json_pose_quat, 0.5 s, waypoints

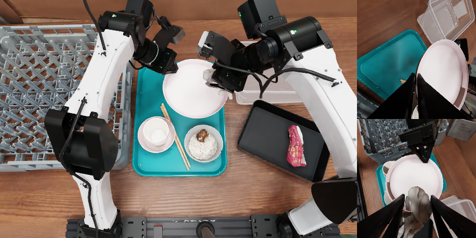R 368 -42 250, 21 50 -84, 93 -38 1, 44. L 438 59 174, 8 -54 -84, -60 -69 39, 5. Camera 65 39 788, 33 2 -94, -2 -100 -2
{"right": {"position": [0.368, -0.042, 0.250], "rotation": [0.153, -0.795, -0.537, -0.236], "gripper": 0.044}, "left": {"position": [0.438, 0.059, 0.174], "rotation": [0.257, 0.911, -0.295, 0.127], "gripper": 0.005}}

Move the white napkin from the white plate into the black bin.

{"right": {"position": [0.349, -0.094, 0.246], "rotation": [0.131, -0.840, -0.474, -0.231], "gripper": 0.040}, "left": {"position": [0.439, 0.060, 0.174], "rotation": [0.255, 0.912, -0.296, 0.128], "gripper": 0.000}}
